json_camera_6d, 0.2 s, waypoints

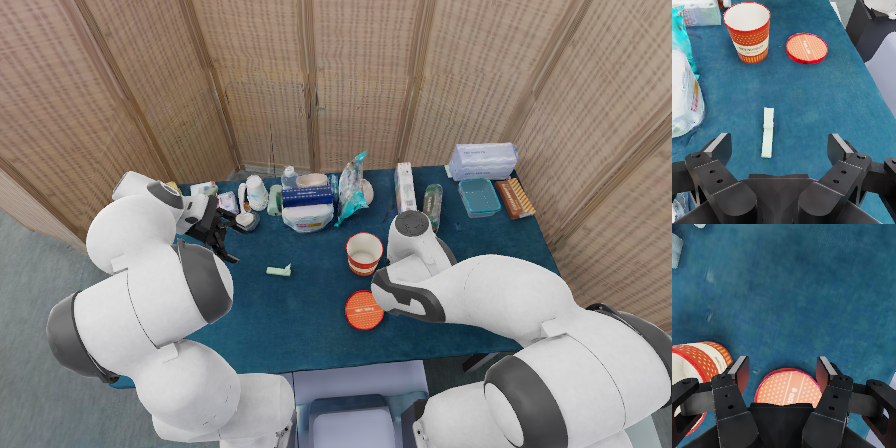R 180 149 1083, 8 46 88, 38 80 -45, 59. L -263 58 1062, 67 45 59, -10 84 -53, 85. Camera 1141, 0 -54 -84
{"right": {"position": [0.180, 0.149, 1.083], "rotation": [0.920, -0.375, 0.115, 0.384, 0.804, -0.453], "gripper": 0.059}, "left": {"position": [-0.263, 0.058, 1.062], "rotation": [0.735, -0.299, -0.608, -0.099, 0.840, -0.533], "gripper": 0.085}}

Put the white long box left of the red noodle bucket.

{"right": {"position": [0.192, 0.118, 1.099], "rotation": [0.870, -0.469, 0.154, 0.487, 0.763, -0.425], "gripper": 0.059}, "left": {"position": [-0.263, 0.058, 1.063], "rotation": [0.735, -0.299, -0.609, -0.099, 0.841, -0.532], "gripper": 0.085}}
